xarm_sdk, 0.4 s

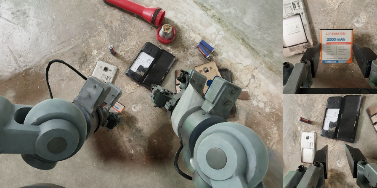R 358 1 125, 39 45 -81, 7 -89 -46, 27. L 277 102 48, 29 -7 -95, -23 -97 0, 48. Camera 216 -16 706, 19 8 -98, 35 -94 -1
right.set_servo_cartesian([358.4, 0.8, 125.0, -150.3, -22.0, -7.3])
right.set_gripper_position(229)
left.set_servo_cartesian([277.0, 101.8, 47.6, -179.9, -17.5, -13.5])
left.set_gripper_position(404)

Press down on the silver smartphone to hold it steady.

right.set_servo_cartesian([370.7, 42.7, 98.6, -146.4, -14.7, -7.8])
right.set_gripper_position(39)
left.set_servo_cartesian([292.9, 131.4, 46.8, -179.8, -18.6, -7.8])
left.set_gripper_position(313)
